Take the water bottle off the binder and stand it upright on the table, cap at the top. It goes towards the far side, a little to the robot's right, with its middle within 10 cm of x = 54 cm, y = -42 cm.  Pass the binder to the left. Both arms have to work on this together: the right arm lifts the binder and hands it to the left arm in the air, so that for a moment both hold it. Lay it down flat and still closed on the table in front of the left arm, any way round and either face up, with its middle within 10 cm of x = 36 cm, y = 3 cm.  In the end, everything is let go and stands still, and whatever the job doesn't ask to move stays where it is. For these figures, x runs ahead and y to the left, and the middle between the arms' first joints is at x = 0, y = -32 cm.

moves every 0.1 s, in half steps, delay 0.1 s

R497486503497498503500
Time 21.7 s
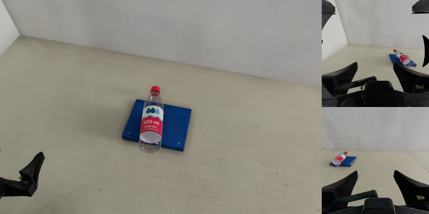C553 R564626282516528595599501483100 L425626319520526594598496480099

R492474506495496506500
R485440521487494512500
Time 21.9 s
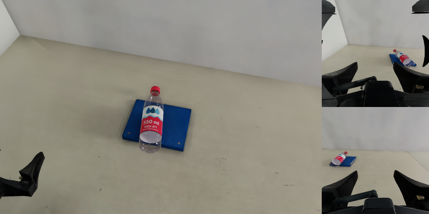C553 R564626282515529594599502483100 L425626319520526594598496480099

R477410533482490519500
R469392558476488522500
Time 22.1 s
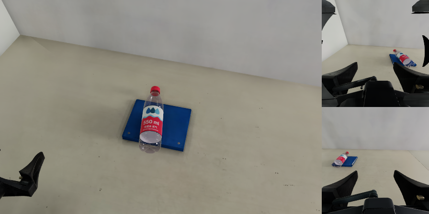C553 R563621284513534593599504485100 L425626319520526594598496480099

R461388577472486526500
R454400597471486528500
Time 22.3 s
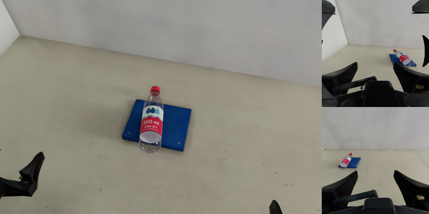C553 R561612288507540591599509488100 L425626319520526594598496480099

R452412609470486527500
R450436620468488522500
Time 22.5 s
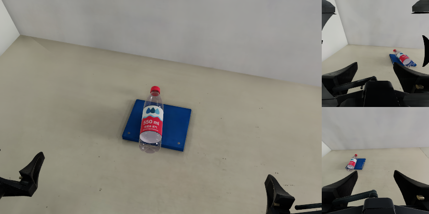C553 R557603296500548588598517491100 L425626319520526594598496480099

R446452628468488520500
R435472631466488521500
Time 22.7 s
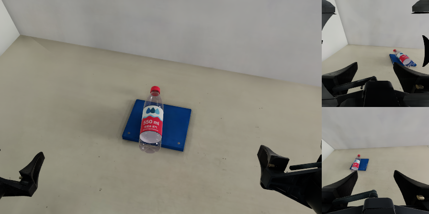C553 R554597307494556583597521493100 L425626319520526594598496480099

R431486630468488520500
R425508628468490520500
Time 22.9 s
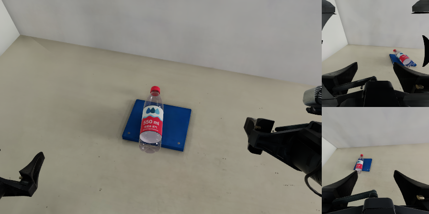C553 R549595318489563577596526493100 L425626319520526594598496480099

R421522627469490518500
R416538620470490517500
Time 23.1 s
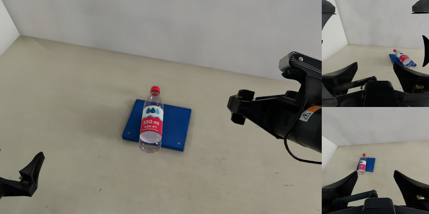C553 R543596329483569570595530493100 L425626319520526594598496480099

R413550615470490514500
R411564605470490514500
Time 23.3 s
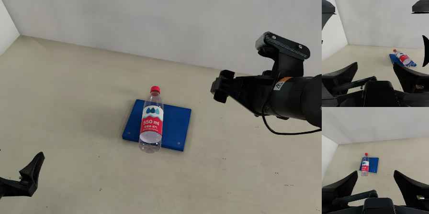C553 R537599340479574564594533493100 L425626319520526594598496480099

R408574595471492512500
R407584584471492509500
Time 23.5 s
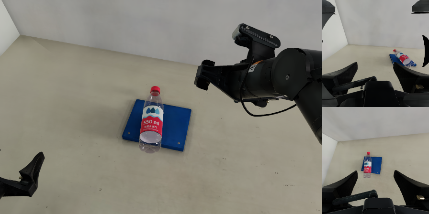C553 R530605349475579557593536492100 L425626319520526594598496480099

R407594576471492509500
R407602563472492508500
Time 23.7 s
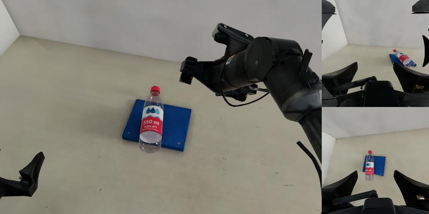C553 R523613356472582550593537491100 L425626319520526594598496480099

R408608553472492508500
R412604538474492506500
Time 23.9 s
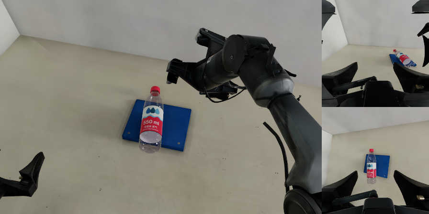C553 R516622362469585542592538490100 L425626319520526594598496480099

R420600526476494506500
R440574515482496506500
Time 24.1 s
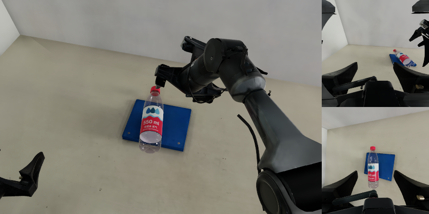C553 R509632366468588535592538489100 L425626319520526594598496480099

R457552508489496504500
R475522502493498502500
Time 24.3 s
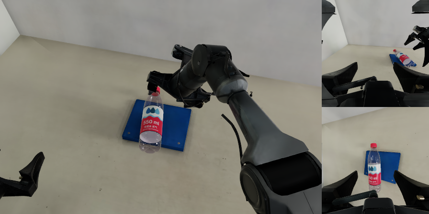C553 R505639367467589530592538488100 L425626319520526594598496480099

R484504500
R488496498
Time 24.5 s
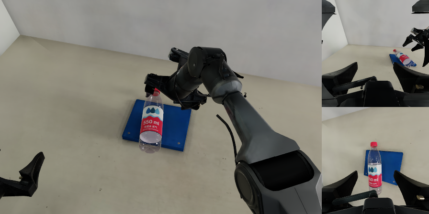C553 R503641367466590529591538488100 L425626319520526594598496480099

R491496498
R491498498
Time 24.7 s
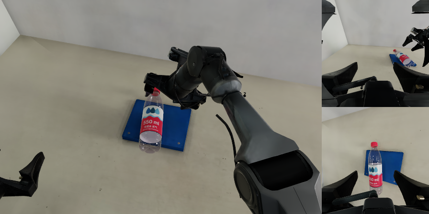C553 R503641367466590529591539487100 L425626319520526594598496480099

R494500498
R496500499
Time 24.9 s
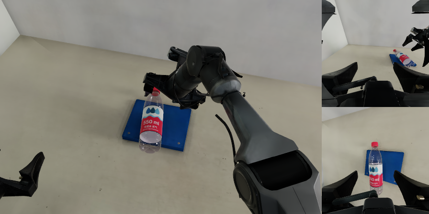C553 R503640367466590529591539488100 L425626319520526594598496480099

hold
hold
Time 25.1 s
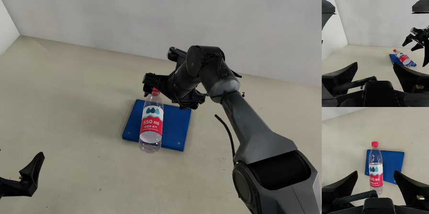C553 R502640367466590528591539488100 L425626319520526594598496480099

hold
R493514499499498502500
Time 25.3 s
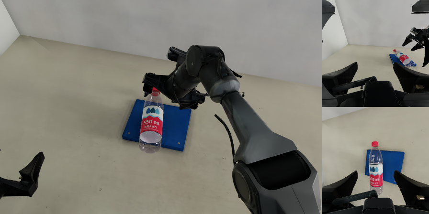C553 R502640367466590528591539488100 L425626319520526594598496480099

R487528500496496502500
R474560499489492501487
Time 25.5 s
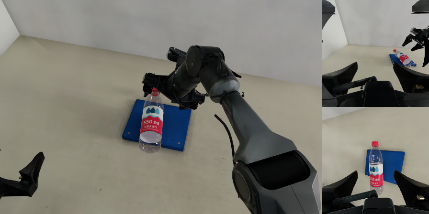C553 R502641367465590528591539487100 L425626319520526594598496480099

R466586500485486503487
R464592496483486501489
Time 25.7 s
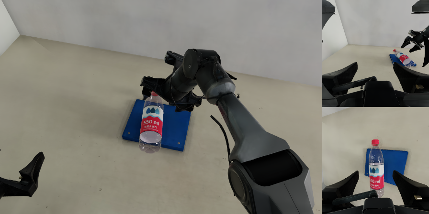C553 R500646367464590524591539488090 L425626319520526594598496480099

R465588494486486501495
R475560495492492501500
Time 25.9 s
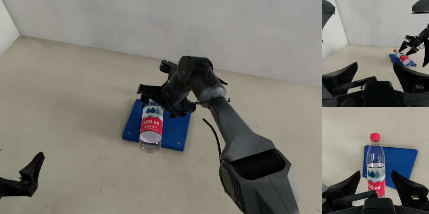C553 R497655367463591518591539489084 L425626319520526594598496480099

R481536497496494499500
R492514501500496500460
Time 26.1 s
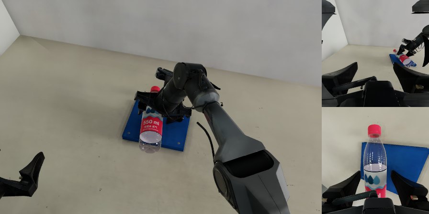C553 R495660366463592514591539489083 L425626319520526594598496480099

R496500502500498500460
R502498501500498500460
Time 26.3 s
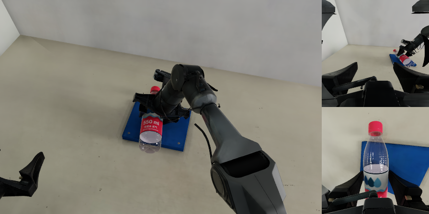C553 R494662366462592514592539490064 L425626319520526594598496480099

R502496501500500500460
R502498501500500500460
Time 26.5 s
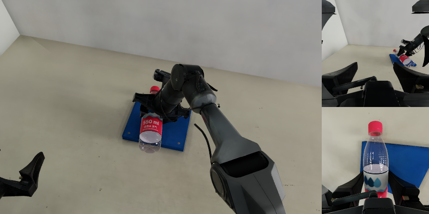C553 R494662366462592514592539490061 L425626319520526594598496480099

R502498501502500501460
hold
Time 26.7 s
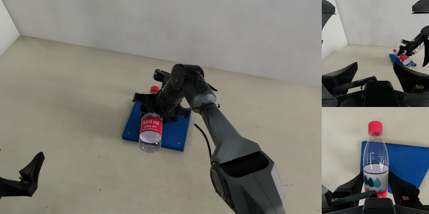C553 R494662366462592514592539490061 L425626319520526594598496480099

hold
hold
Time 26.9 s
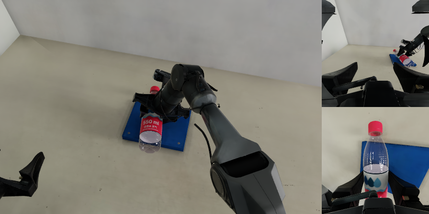C553 R494662366462592514592539490061 L425626319520526594598496480099

hold
R500488500503500500490
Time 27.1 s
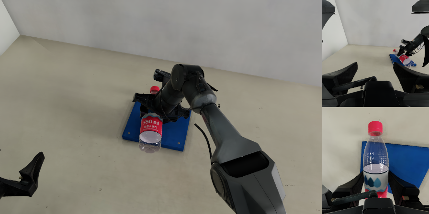C553 R494662366462592514591539490061 L425626319520526594598496480099

R500478500504502498490
R500452503510504498490
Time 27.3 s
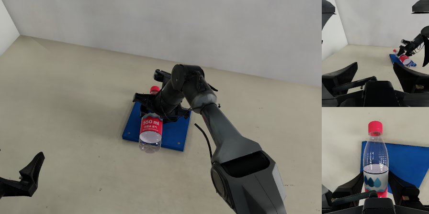C553 R494662366462592514591539490061 L425626319520526594598496480099

R502426507517506499490
R508406528530510499490
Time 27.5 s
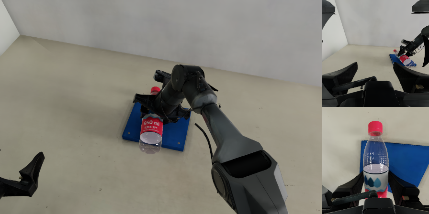C553 R494661365464592513592538490061 L425626319520526594598496480099

R511386554543516502490
R526378596561518505490
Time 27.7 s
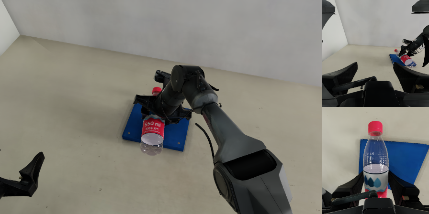C553 R495659365466593516593536490061 L425626319520526594598496480099

R540378623574520505490
R557384637582520502490
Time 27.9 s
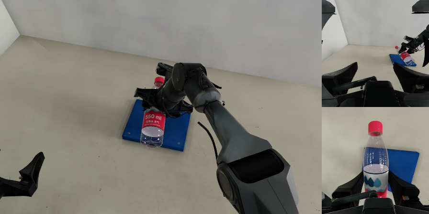C553 R497654370466590529592538491061 L425626319520526594598496480099

R575384640587520500490
R586378634588520496490 L503498500492500501500
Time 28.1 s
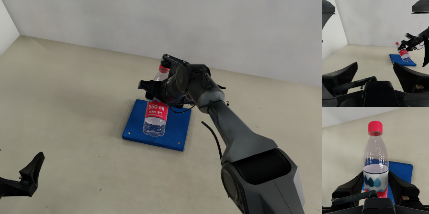C553 R500651379468583545592539493061 L425626319520526594598496480099

R590368626590518493490 L504498501483502501500
R591362612593516490490 L516492509465504501500
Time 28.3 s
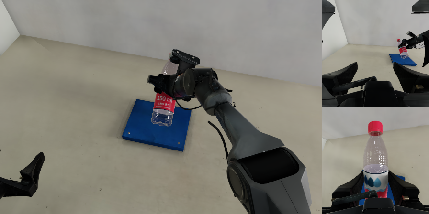C553 R507650387473575560593538495061 L425627319520529594598496480099

R592356599594512488490 L524484515450506500500
R594360580595512484490 L541482529437510497461
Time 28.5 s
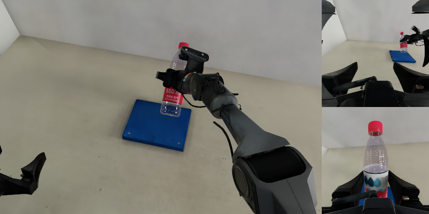C553 R514648394478564574594534498061 L426627320520539590598495480099

R602368566595512478490 L553488540429514494461
R604382541594514475490 L566500556426518492460
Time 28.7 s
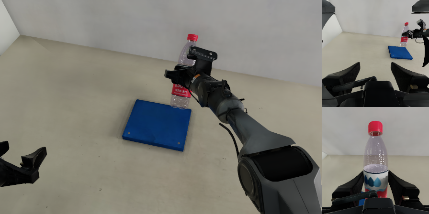C553 R522645399482550585596529503061 L429625322522556580597491480076

R605392521593514474490 L575508566427522487463
R593408495590510471490 L583522578427524480476
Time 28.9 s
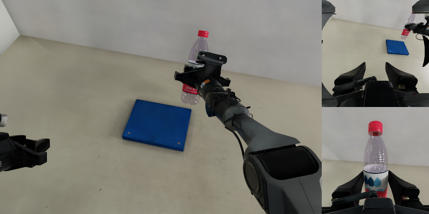C553 R530644401489535593598522504061 L434626326527572564596484477046

R582422475587506469490 L586534587429524476491
R557434467575502474490 L588552594434524470500
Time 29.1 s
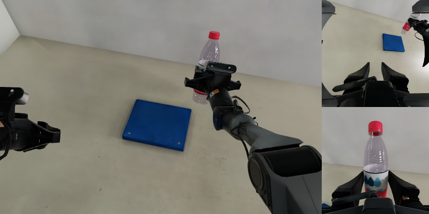C553 R539644400494519598599513504061 L441628333534582545594474476030

R538452467562498479490 L591566596435524466500
R517468480544496488490 L587582595441522461500
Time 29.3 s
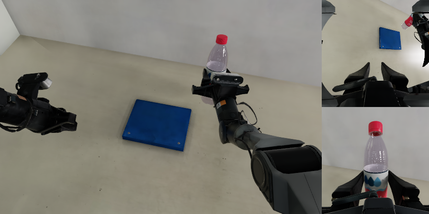C553 R544644397495504600600505505061 L448634341542587525590463478030

R505482491532496493490 L584594593447518457500
R501490498521498497490 L573598578455514457500
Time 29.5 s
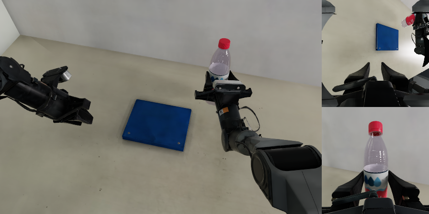C553 R545644396494495600600502506061 L454642350552585508585450481030

R502496501515498497490 L565598569461512456500
R500500503510498498490 L548574549473508464500
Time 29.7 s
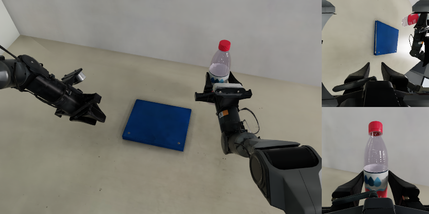C553 R545644395494491599600502506061 L460652356561579495578439487030

R502502504507498498490 L535550533482506472500
R500500506505498497490 L520518517491504482500
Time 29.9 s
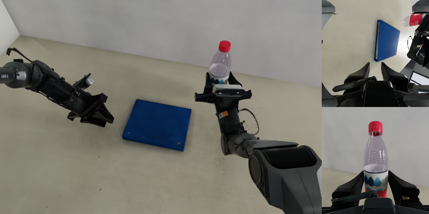C553 R545644395494489599600501506061 L463660360567573487572431491030

R500500506 L512498508496502489500
L507490504501502493500
